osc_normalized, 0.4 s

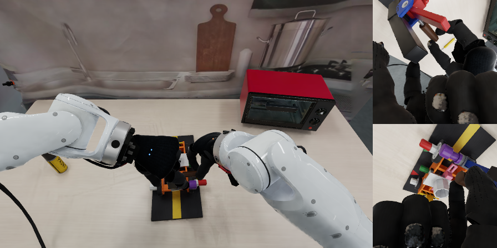R 366 -29 217, -34 50 -80, -93 -7 36, 10, tips 3 -145 188, 7 -163 181, -4 -127 90, 6 -125 86, 10 -127 69. L 314 31 272, 4 -1 -100, 6 -100 1, 31, tips -28 137 190, -22 173 183, -11 134 94, -1 132 79, 10 126 67. Camera 93 -15 699, 68 1 -73, 0 -100 -2

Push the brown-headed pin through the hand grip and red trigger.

[0.000, 0.000, 0.000, 0.000, 0.000, 0.000, 1.00, 0.000, 0.000, 0.000, 0.000, 0.000, 0.000, 0.000, 0.000, 0.000, 0.000, 0.000, 0.000, 0.000, 0.000, 0.000, 0.047, 0.000, -0.050, -0.008, 0.010, 0.029, 0.26, 0.000, 0.000, 0.000, 0.000, 0.000, 0.000, 0.000, 0.000, 0.000, 0.000, 0.000, 0.000, 0.000, 0.000, 0.000]
